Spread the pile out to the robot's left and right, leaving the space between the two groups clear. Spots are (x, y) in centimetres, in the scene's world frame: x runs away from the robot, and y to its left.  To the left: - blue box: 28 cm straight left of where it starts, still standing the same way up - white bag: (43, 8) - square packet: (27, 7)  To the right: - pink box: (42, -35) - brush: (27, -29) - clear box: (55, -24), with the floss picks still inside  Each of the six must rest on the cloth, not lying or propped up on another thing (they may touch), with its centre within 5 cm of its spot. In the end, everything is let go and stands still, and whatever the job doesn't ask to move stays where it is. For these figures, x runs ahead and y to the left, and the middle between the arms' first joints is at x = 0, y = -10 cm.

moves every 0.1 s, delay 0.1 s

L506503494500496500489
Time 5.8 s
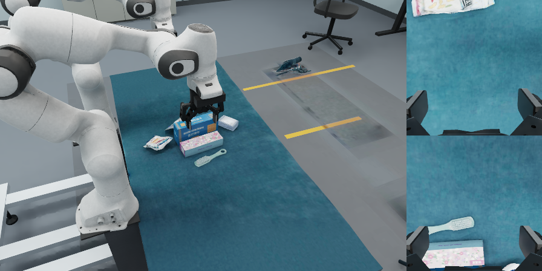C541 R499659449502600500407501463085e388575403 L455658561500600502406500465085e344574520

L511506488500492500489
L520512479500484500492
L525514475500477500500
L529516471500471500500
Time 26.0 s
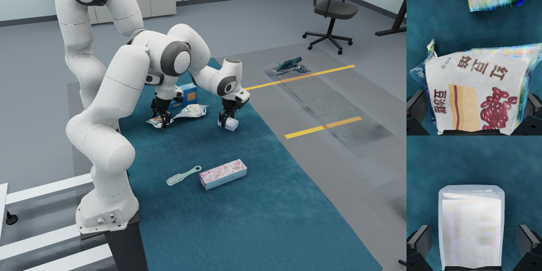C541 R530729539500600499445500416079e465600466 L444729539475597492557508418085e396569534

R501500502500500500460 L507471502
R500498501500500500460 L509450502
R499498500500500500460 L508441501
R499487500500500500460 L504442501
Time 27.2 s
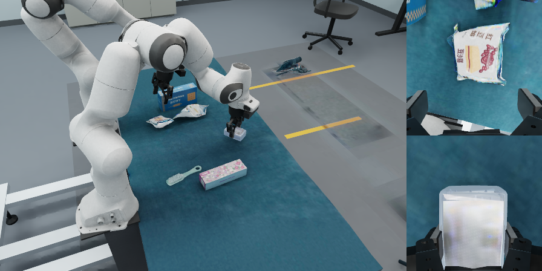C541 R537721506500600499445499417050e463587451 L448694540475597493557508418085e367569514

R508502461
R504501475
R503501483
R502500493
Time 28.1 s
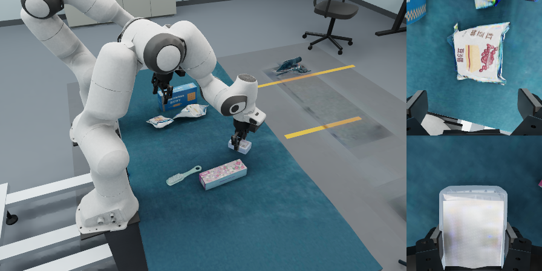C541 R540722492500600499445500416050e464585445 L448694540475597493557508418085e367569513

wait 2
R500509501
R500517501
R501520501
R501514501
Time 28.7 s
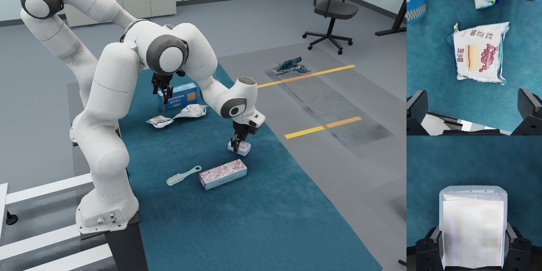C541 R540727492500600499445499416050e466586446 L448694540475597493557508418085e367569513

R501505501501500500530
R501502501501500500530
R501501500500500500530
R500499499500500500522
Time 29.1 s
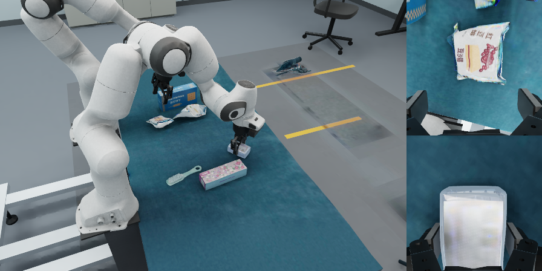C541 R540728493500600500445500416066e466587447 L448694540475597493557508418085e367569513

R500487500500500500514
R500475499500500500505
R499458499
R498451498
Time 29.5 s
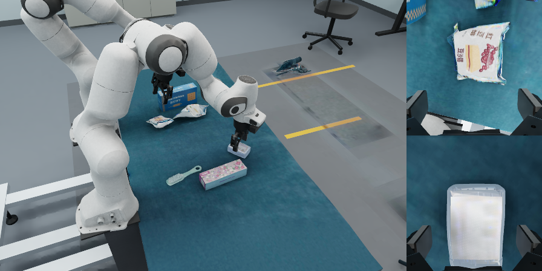C541 R540718493500600500445501416080e463583444 L448694540475597493557508418085e367569513

R499454498499500500505
R499461497499500500505
R500476498
R500483498
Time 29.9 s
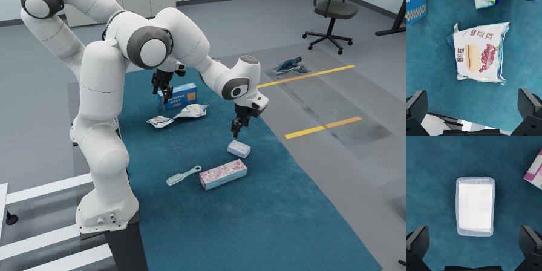C541 R540701493500600500445500416085e455577439 L448694540475597493557508418085e367569513

R500493498
R500498498
R501502498
R501502498
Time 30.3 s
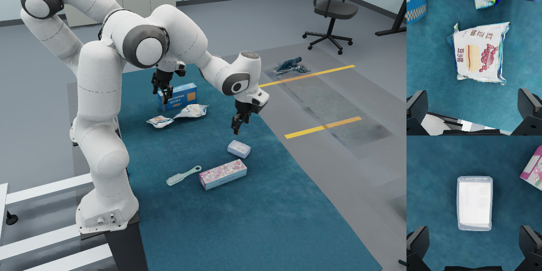C541 R540699493500600500445500416085e454576437 L448694540475597493557508418085e367569513

hold
hold
hold
hold
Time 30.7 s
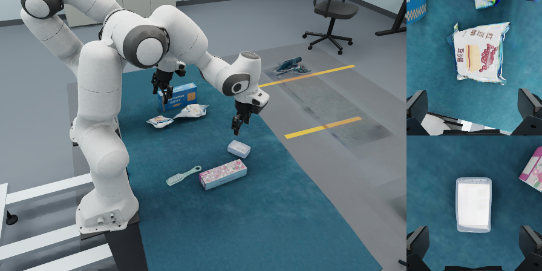C541 R540699493500600500445500416085e454576438 L448694540475597493557508418085e367569513

hold
hold
hold
hold
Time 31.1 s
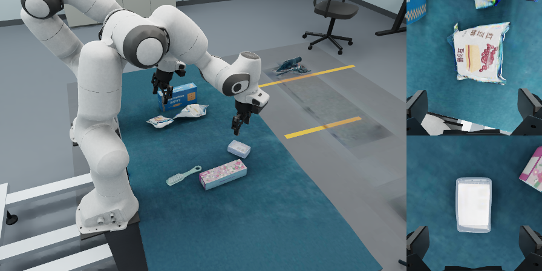C541 R540699493500600500445500416085e454576438 L448694540475597493557508418085e367569513

hold
hold
hold
hold
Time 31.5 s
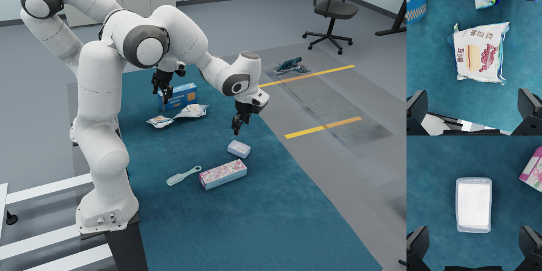C541 R540699493500600500445500416085e454576438 L448694540475597493557508418085e367569513

hold
hold
hold
hold
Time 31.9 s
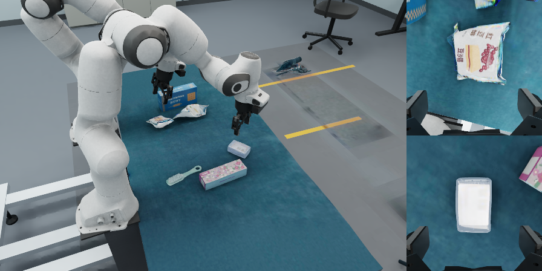C541 R540699493500600500445500416085e454576438 L448694540475597493557508418085e367569513

done
